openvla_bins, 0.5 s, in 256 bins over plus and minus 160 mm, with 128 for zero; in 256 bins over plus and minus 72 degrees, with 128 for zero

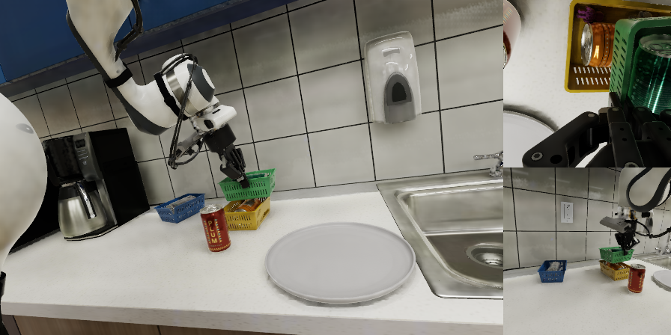R -19 41 716, 46 84 28, 18 -40 90, 7. Camera 287, -20 -97 -17

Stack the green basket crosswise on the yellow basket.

118 134 128 129 133 128 0
